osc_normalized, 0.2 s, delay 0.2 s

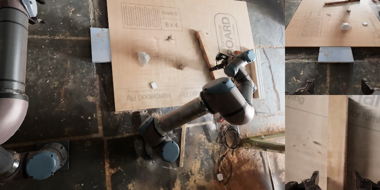R 536 -797 54, 5 2 -100, -31 95 0, 68. L 672 300 312, 3 -61 -79, -100 -5 0, 88. Camera 181 101 1122, 14 -29 -95, -5 -96 28

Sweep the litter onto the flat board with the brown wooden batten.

[-0.004, 0.000, -0.012, 0.000, 0.000, 0.000, -0.56, 0.000, 0.000, 0.000, 0.000, 0.000, 0.000, -1.00]
